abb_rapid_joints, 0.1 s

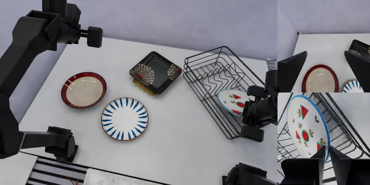R joints -6 68 49 -56 0 91, 236 -329 105, 27 -2 -96, -95 13 -27, 6. L joints -1 70 74 -44 -1 0, 353 304 283, 76 0 -64, -1 -100 -1, 86. Camera -126 7 709, 54 10 -84, 19 -98 1
T_ROB_R: MoveAbsJ [-6.1,67.7,49.2,-55.5,-0.3,91.5], vmax, fine, tool0;
T_ROB_R: g_MoveTo 6.4;
T_ROB_L: MoveAbsJ [-0.9,69.9,74.2,-44.4,-0.7,0.4], vmax, fine, tool0;
T_ROB_L: g_MoveTo 86.0;

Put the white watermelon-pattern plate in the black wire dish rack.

T_ROB_R: MoveAbsJ [-6.1,71.9,49.4,-56.8,-0.4,91.5], vmax, fine, tool0;
T_ROB_R: g_MoveTo 0.0;
